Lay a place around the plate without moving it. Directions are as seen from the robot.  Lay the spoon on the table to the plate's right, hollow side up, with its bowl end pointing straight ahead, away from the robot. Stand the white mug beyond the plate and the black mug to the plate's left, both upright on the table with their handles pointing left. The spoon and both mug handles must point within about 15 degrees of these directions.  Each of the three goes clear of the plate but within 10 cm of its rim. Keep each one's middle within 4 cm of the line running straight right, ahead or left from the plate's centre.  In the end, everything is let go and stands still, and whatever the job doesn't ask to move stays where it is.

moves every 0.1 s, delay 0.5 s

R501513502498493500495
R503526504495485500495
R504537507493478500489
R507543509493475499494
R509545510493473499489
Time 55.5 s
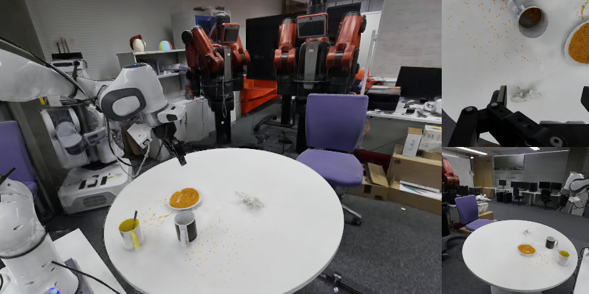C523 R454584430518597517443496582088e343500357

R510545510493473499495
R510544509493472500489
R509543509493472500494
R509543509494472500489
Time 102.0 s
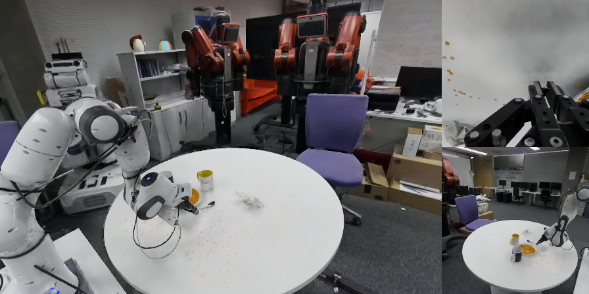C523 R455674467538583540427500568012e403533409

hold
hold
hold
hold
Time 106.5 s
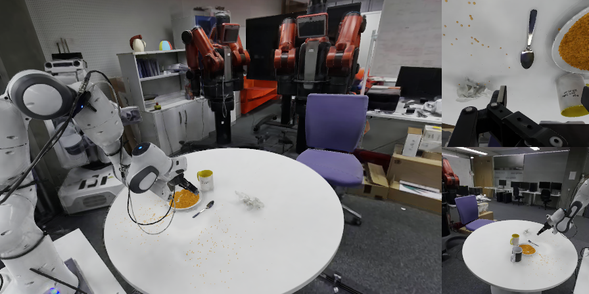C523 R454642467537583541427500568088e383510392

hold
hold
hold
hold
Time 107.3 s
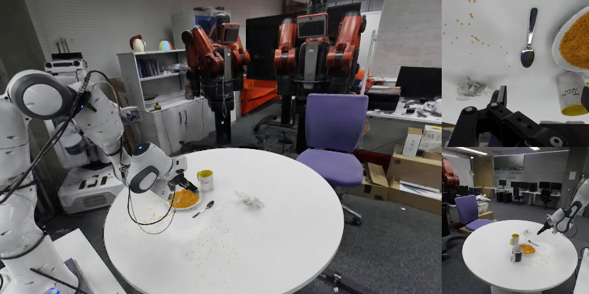C523 R455642467538583541427500568088e383510392

done
